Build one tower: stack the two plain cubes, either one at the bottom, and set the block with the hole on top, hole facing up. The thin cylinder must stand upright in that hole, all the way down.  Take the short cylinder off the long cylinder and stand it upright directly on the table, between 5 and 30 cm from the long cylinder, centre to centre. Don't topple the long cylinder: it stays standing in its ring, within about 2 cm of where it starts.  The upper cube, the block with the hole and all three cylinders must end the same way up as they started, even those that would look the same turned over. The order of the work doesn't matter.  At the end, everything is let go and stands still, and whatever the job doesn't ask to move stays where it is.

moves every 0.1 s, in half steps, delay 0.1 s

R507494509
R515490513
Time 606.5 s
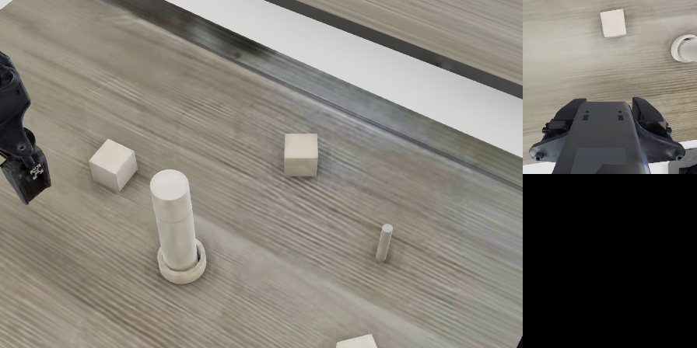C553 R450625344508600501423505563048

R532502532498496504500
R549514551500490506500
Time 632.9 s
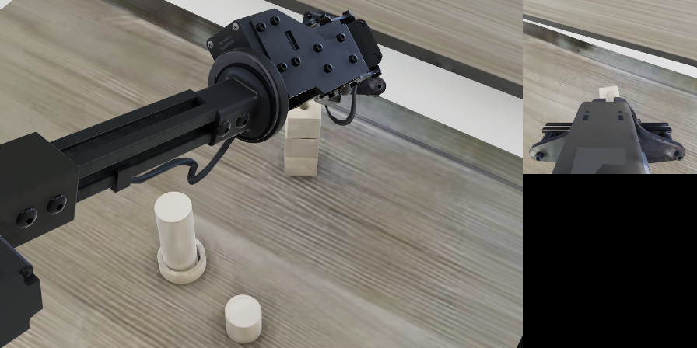C553 R510614358501578562402490515007

R496510506488498501493
R498506506486498501493
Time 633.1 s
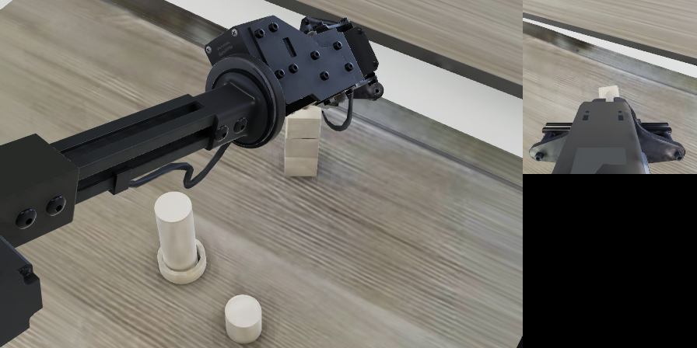C553 R510616358502580560402490516007

R497502510486498499493
R495498510486498499493
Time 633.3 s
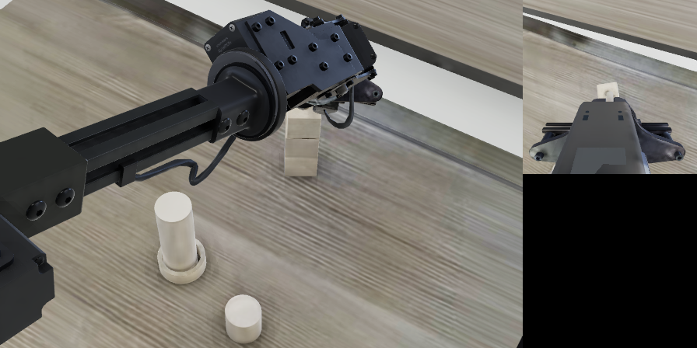C553 R510617358502583556402491518007

R495498508488496499493
R498498506492496499493
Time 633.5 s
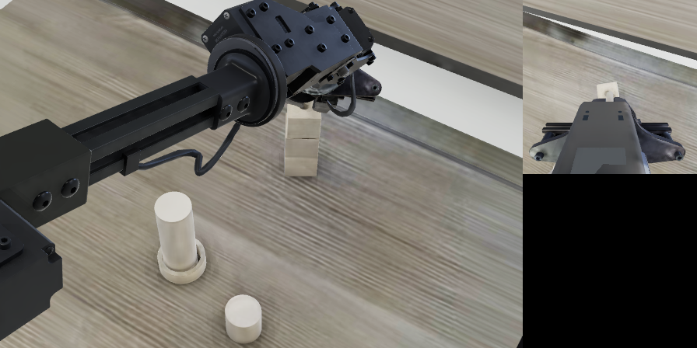C553 R509617359502585553402491517007

R500496504
R498496502
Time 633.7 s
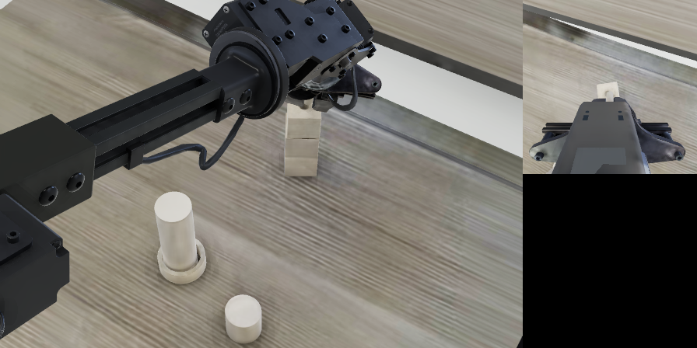C553 R510617359502586552402492517007

R498496502
R498496502
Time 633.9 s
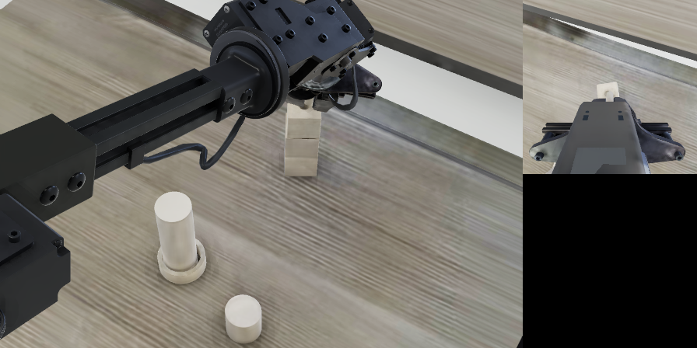C553 R510617359501586551402492517007

R498496504
hold
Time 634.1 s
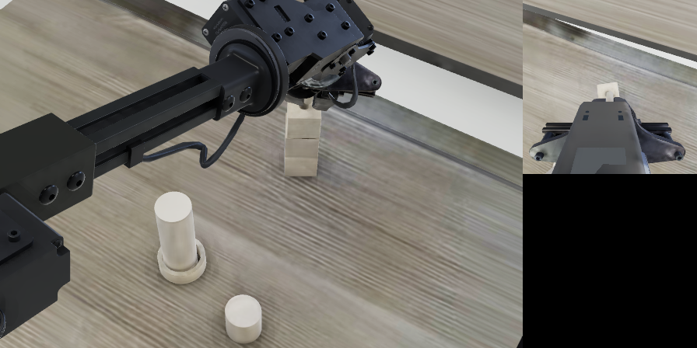C553 R509617359501586551402492516007

hold
hold
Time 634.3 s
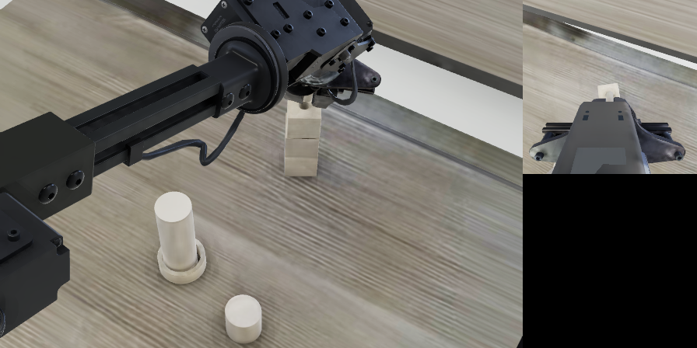C553 R509616359502586551402492516007

hold
R498504502
R498510504496500500493
R500512504494500500493
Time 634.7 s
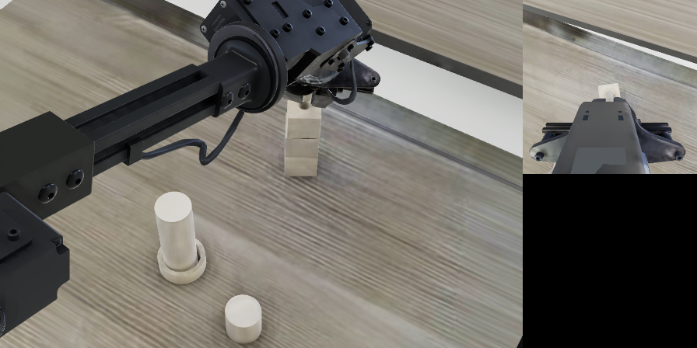C553 R509617359502586551402492516007

R500512504
R500508502496500502493
